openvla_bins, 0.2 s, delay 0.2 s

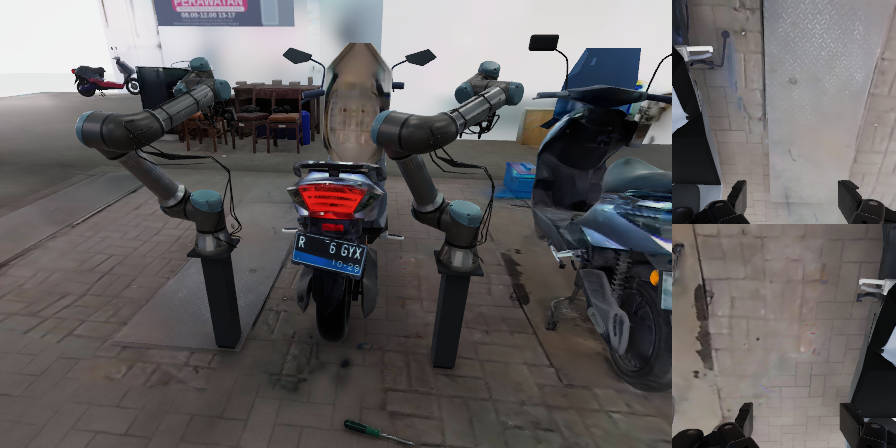R 572 -374 1598, 4 61 79, -99 -6 10, 73. L -514 -447 1716, 7 58 81, -99 -2 10, 76. Camera 1261, 0 -90 -43

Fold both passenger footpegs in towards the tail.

108 159 150 123 123 136 22 149 163 146 120 133 123 22
